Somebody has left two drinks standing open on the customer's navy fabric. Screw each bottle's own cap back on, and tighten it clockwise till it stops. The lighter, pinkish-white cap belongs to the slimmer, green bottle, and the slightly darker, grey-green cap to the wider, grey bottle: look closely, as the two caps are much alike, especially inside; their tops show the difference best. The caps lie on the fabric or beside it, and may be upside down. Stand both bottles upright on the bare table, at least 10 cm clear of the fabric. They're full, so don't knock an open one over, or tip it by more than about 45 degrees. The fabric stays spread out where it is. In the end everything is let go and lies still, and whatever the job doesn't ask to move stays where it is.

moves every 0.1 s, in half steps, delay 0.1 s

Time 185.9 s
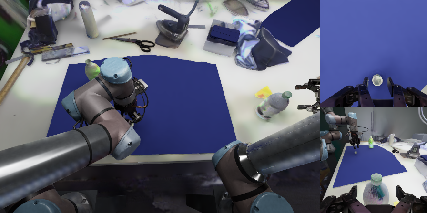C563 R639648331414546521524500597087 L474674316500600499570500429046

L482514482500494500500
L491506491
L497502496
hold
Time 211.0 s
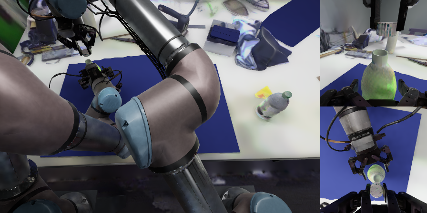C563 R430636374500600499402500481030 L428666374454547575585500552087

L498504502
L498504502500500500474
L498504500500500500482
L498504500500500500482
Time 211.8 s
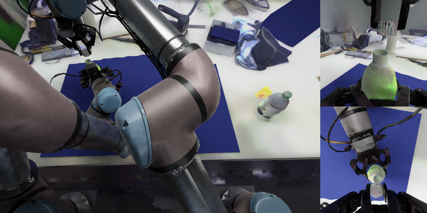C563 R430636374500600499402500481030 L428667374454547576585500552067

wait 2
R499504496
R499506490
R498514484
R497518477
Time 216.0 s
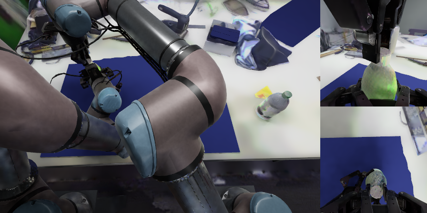C563 R429646370500600500521500598031 L428667374454547575585500552067

R501506504498712498490
R502506502498716500490
R502506502500720500490
R502506500500724500490
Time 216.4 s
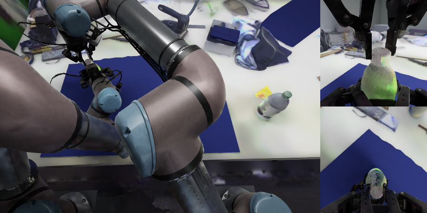C563 R429646371500600500580500561031 L428667374454547575585500552067

R502506500500684500490
R502506500500642500490
R500506498500602500490
R500506498498562500490
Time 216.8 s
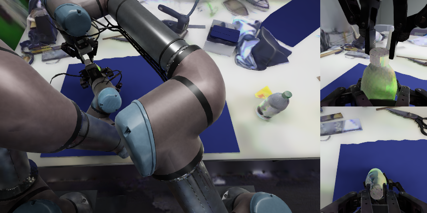C563 R429646371500600501600500500031 L428667374454547575585500552067

R499504496498534500490
R499504496498516500490
R499504496498508500490
R499504496
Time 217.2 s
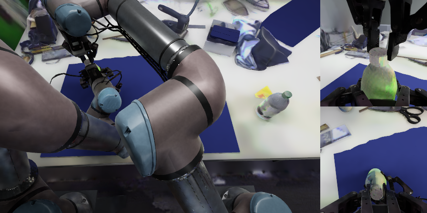C563 R429646371500600500599500486030 L428667374454547575585500552067

R498504498
R498504498
R498504498
R498504498
R498504498
R498502498498500500516
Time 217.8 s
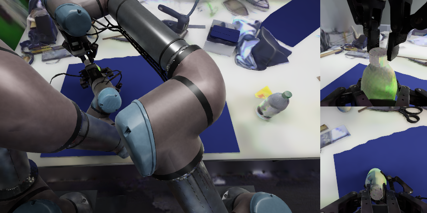C563 R430646371500600500599500485030 L428667374454547575585500552067

R498502498498500500516
R498498498498500500516
R498496498500500500516
R500500500500500500508 L500500500
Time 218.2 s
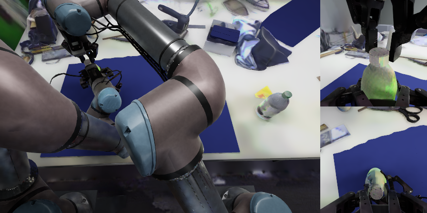C563 R429646371500600500599500485046 L428667374454547575585500552067

R500500500
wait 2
R500498500
hold
R500494500
R500492500
R500484500
R500476500
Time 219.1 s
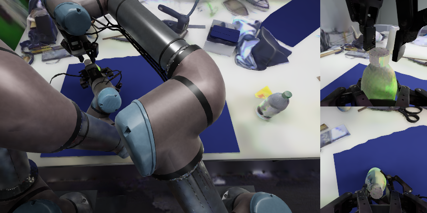C563 R430645371500600500599500485046 L428667374454547575585500552067

R500470500
R500464502
R500460502
R498458502
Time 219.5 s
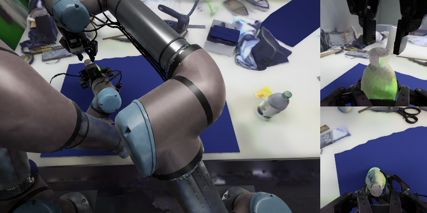C563 R430642371500600500599500485046 L428667374454547575585500552067

R500466502
R500470500500500500540 L500498500
R500474500500500500540 L500494500
R500478500500500500540 L500494500
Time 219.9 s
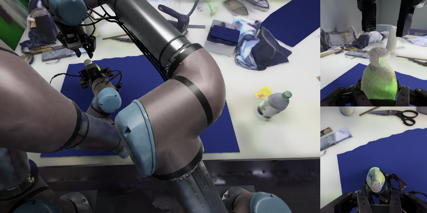C563 R430637371500600500599500485046 L428667374454547575585500552067

R500474502500500500540 L500488500
R498470502500500500527 L498480500
R498468502500500500512 L498472500
R500466502 L498464500
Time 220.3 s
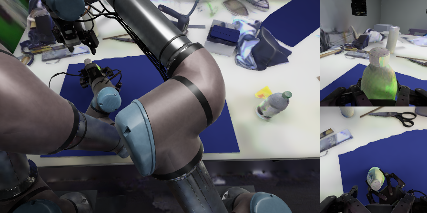C563 R430633371500600500599500485086 L428665374454547575585500552067

R500464500 L498458500
R500462500 L498456500
R500472500 L498464500
R500482500 L498474500
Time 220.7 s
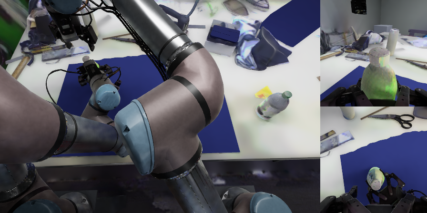C563 R430629371500600500599500485087 L428661374454547575585500552067

R500492502 L500484500
L500490500
L500494500
hold
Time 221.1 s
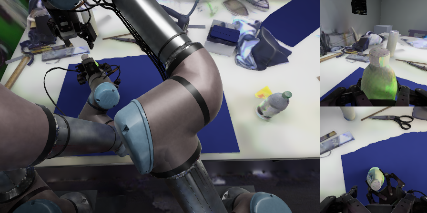C563 R430627371500600500599500485087 L428659374454547575585500552067

hold
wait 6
L486502502500498500490
L443506505500490500490
L380508509498480500490
